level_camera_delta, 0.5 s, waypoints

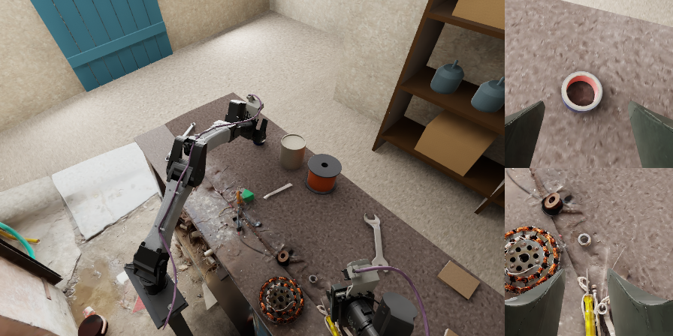R 207 706 266, -19 41 89, 98 0 21, 41. L 18 768 958, 56 45 70, 79 -2 -62, 84. Camera 845, 0 72 70, 100 0 0

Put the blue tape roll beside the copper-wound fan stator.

R500500500500500500501 L504502516502496500501
